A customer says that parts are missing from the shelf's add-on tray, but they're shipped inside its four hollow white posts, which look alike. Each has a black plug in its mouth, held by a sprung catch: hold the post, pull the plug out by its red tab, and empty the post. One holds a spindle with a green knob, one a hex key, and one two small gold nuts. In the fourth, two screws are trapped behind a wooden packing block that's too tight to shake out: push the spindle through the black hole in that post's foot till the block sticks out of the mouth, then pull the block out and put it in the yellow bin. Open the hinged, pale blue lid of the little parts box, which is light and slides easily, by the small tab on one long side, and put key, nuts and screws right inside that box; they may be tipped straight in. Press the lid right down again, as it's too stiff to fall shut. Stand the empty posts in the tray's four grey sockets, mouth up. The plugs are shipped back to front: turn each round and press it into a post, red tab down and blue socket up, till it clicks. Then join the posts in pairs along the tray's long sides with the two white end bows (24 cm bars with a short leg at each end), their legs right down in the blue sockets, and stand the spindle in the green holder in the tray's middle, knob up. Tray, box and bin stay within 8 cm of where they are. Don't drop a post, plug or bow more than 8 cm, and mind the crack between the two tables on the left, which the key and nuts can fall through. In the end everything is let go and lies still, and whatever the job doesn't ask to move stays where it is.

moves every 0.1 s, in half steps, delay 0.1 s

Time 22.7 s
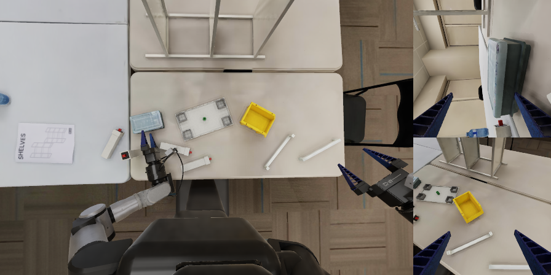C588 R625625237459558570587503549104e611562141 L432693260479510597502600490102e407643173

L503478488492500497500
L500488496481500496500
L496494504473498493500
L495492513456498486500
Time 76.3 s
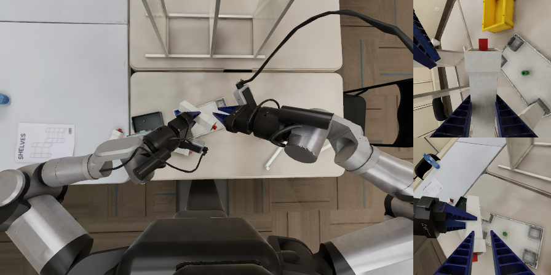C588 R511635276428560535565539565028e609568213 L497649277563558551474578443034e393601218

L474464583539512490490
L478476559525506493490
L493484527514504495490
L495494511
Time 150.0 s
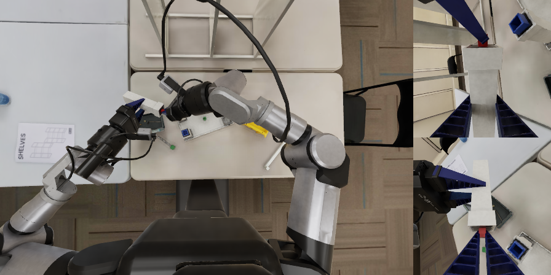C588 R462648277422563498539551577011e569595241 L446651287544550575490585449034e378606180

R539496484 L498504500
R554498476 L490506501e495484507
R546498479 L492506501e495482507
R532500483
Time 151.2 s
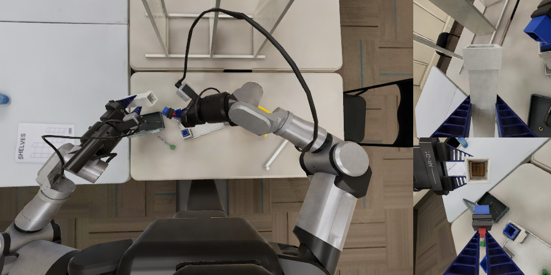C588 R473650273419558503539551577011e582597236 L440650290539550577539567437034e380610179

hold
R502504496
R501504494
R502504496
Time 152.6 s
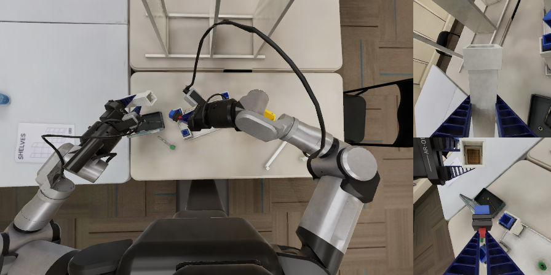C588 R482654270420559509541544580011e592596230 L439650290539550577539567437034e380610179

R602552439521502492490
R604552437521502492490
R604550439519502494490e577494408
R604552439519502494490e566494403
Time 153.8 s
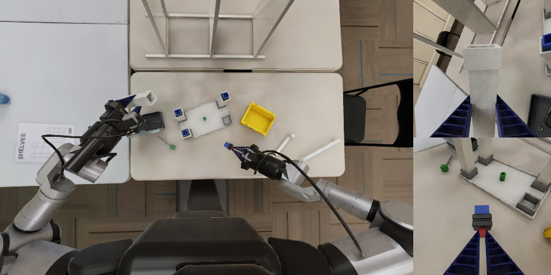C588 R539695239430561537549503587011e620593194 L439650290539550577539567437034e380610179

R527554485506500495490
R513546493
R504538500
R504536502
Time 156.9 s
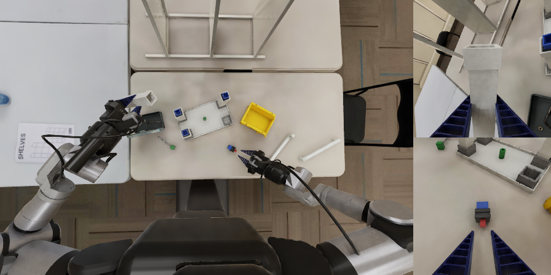C588 R550703233432562539549500587029e620595192 L439650290539550577539567437034e380610179

R488490499498502502516
R482494502498502502516
R450494507497504506508
R423492514495508511500
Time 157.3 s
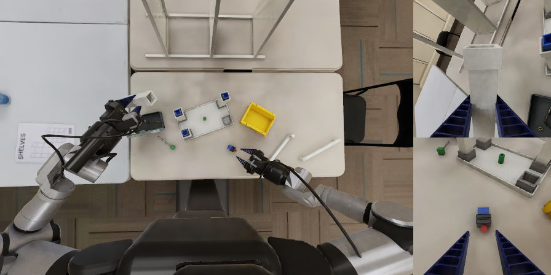C588 R545702234431561540551502586045e619598191 L439650290539550577539567437034e380610179

R392486521493510515500
R384486522494508519500
R417486515495508515500e483544508
R419490516495508509500e472526557
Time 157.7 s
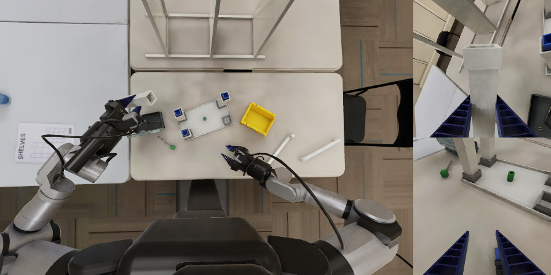C588 R525699239428555542556510582045e615609193 L439650290539550577539567437034e380610179

R388488522493510511500
R361488514495506509500
R367496502496504500500
R372504489497502488500
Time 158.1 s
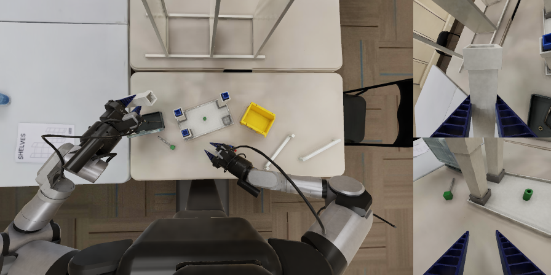C588 R503698242428553545561516578045e604616206 L439650290539550577539567437034e380610179

R371508479500500480500e381558571
R376512471499498474500e366562548
R386516468497500470500
R416508481502500478500
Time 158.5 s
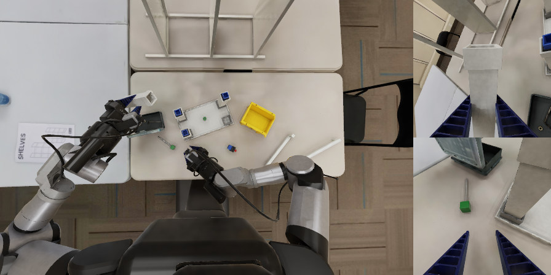C588 R477701237439566545563506577045e580627220 L439650290539550577539567437034e380610179

R445504490503500486500
R478506496499500492500
R492500501e495506494
R502502504e505506491
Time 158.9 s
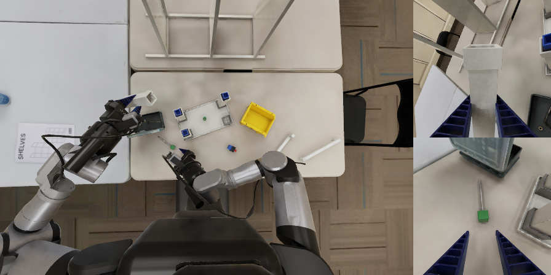C588 R467702235445571545563500578045e563631223 L439650290539550577539567437034e380610179

hold
hold
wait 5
R491514509500494500500
R480526518500488500500
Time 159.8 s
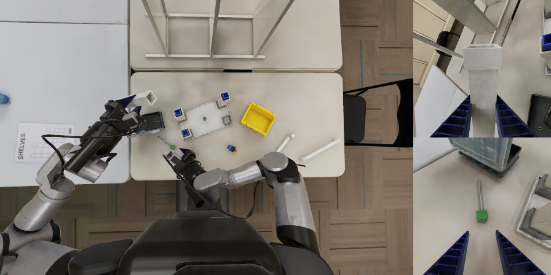C588 R467704235444571543562501579045e563632223 L439650290539550577539567437034e380610179

R476530525502490500500
R474530521502494500500
R478528516
R480522516
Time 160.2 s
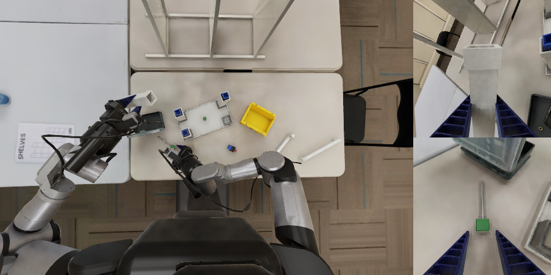C588 R462709239442571541558501581045e561631223 L439650290539550577539567437034e380610179

R489512509502500500460
R496502502502500500460e499508492
R498500498500500500470
R498500498498500502479
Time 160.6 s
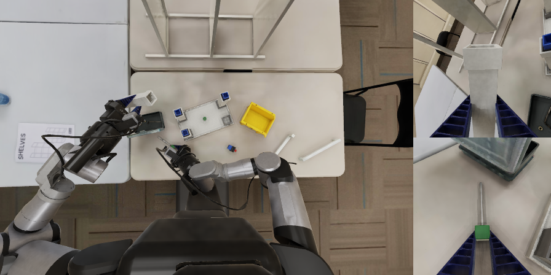C588 R460711241442570541558500581022e559633222 L439650290539550577539567437034e380610179

R498500500500500500479
R500500500500500500479
hold
hold
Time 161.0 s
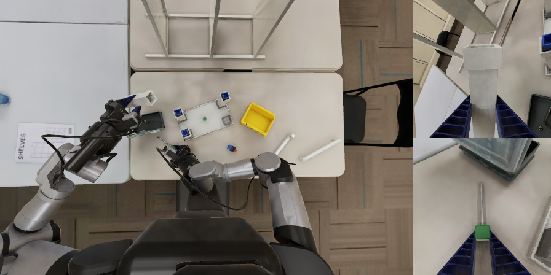C588 R460711241442570541558500581022e559633222 L439650290539550577539567437034e380610179

hold
hold
R500472500 L500496498493494487490
R502444500 L502492496485488473490
R516418500501496510490 L500488496478480458490
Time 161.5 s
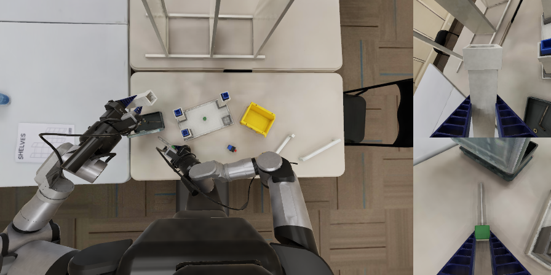C588 R461706241442571541558500581022e564630223 L441649289541550576548559435034e379610179

R536410494502492520490 L497488494470474445490
R555398492501490528490e625464487 L497484494470472441490
R565388485499486532490e644454469 L497484494470472441490
R561388492500492536490 L499484494468472439490
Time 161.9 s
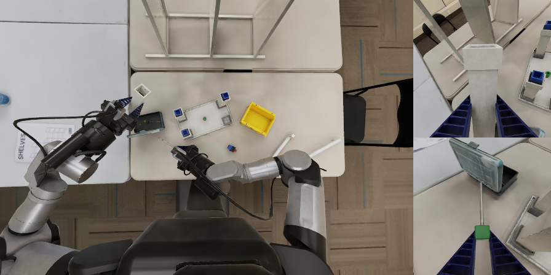C588 R472686240427558536551510586022e582623222 L442646287549548573577515439034e380611177

R548388497498498540490 L497484494468470439490
R519400512493514547490 L497484494468470439490e514534482
R493408529489528551490 L499486492468472439490e516536482
R485432526488528543490 L499484494468472439490
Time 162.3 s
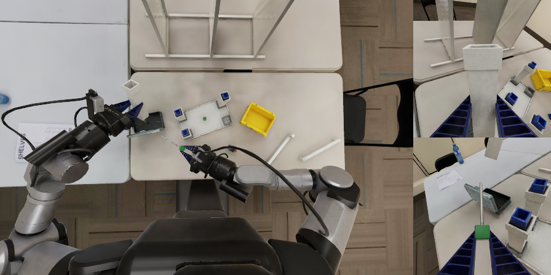C588 R477666242416536540550526582022e600620211 L443642286554543573584469456034e381614175

R484452522491522533490 L499484492468472439490
R484472518494514519490 L499486492470474443490
R484488516495508511490 L499488494472476445490
R478496516499504506490 L500490496480482460490
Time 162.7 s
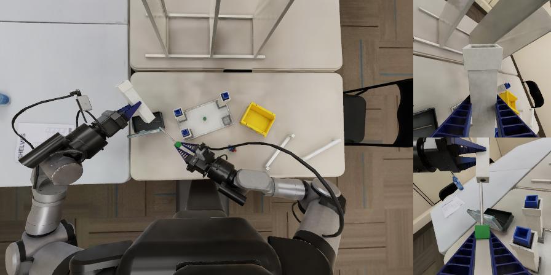C588 R473657247416521550554542573022e598630200 L444638284557534575562423487034e384620171

R474504517 L496496496485488475490
R485502512 L498496498493494489490
R496500502
Le506508497
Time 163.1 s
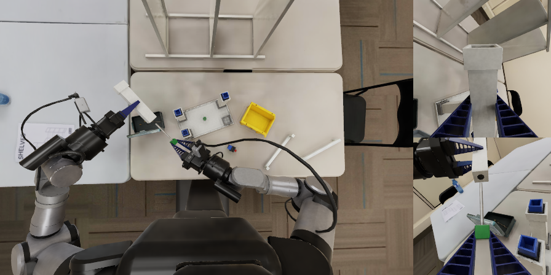C588 R470658249416520551554543572022e595632201 L444637284557533576554416495034e385621169

Le506508497
hold
hold
hold
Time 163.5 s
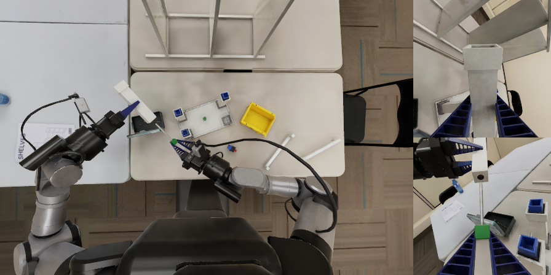C588 R470658249416520551554543572022e594632201 L443637284557533576554416496034e386622169

R489496507
R479492514496500502490
R480488518
R486490518
R486490518
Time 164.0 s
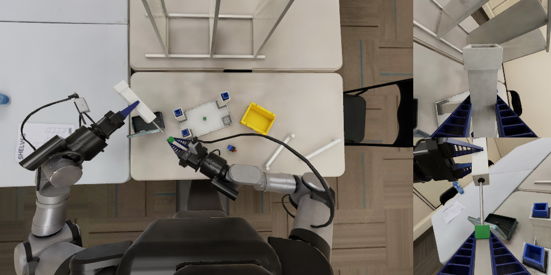C588 R467656251416520550554544572022e592632205 L443637284557533576554416496034e386622169

R486488518
R482484524 L504502498
R479482528
R477480531
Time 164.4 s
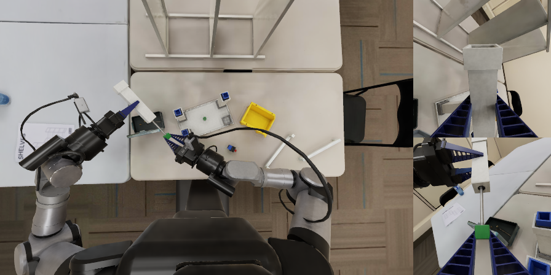C588 R463654256416520550554545572022e588631210 L443637284557533576554416496034e386622169

R477482529
R477482529
R477480531
R477478531
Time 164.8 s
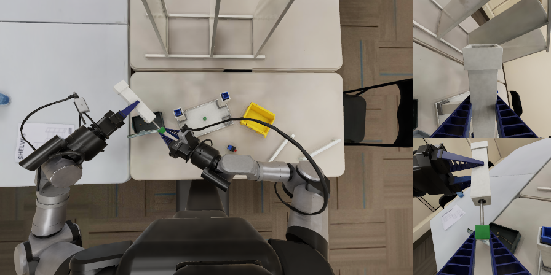C588 R458650261416521550554545572022e584629217 L443637284556533576554416496034e386622169

R477478531
R477480531
R479480528
R488486517
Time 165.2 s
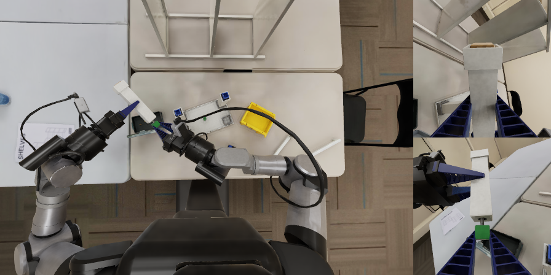C588 R454647266416520550554544572022e580626222 L443637284557533576554416496034e386622169

R497492506
R498496502
R498496502
R500496502
R500496502
R500496502
R500498502
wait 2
R516510482
R530522463
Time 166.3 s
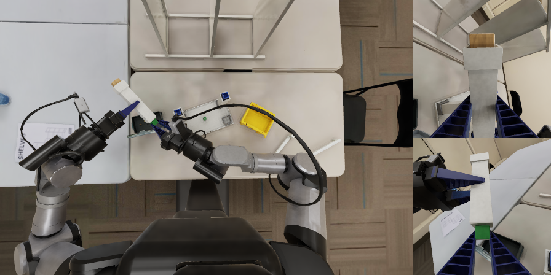C588 R454646267416520551554544572022e580626221 L444637284557532576554416495034e386622169

R546538443 L496502502
R553544432 L494502503
R553546432 L496502502
R550544435
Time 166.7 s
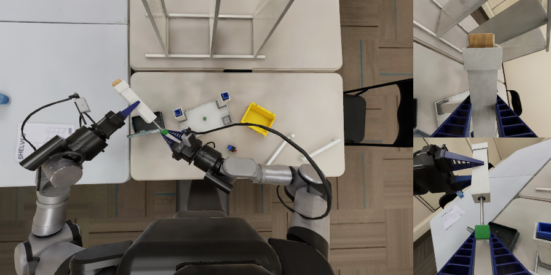C588 R465654255416519551554544572022e589631209 L443637284557533576554416496034e386622169

R535534452
R523524469496502500490
R519512486492504503490
R518508496486506505490
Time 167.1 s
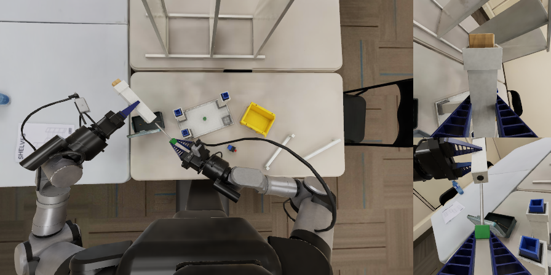C588 R470658249417519552554545571022e594633200 L443637284557533576554416496034e386622169

R524504514475514511490
R533502525463522516490
R546498539452530523490e509506469
R553498549445536528490e509504469
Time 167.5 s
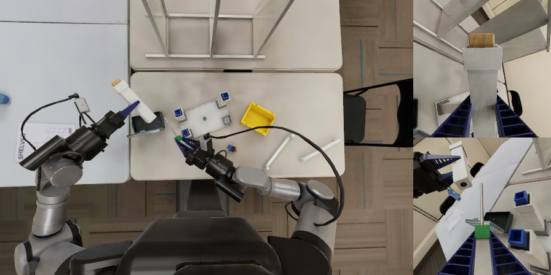C588 R476658253421523557556565551022e596633196 L443637284557533576554416496034e386622169

R555502551441540530490
R551502545441538530490
R544510540441538528490
R540514536441538528490
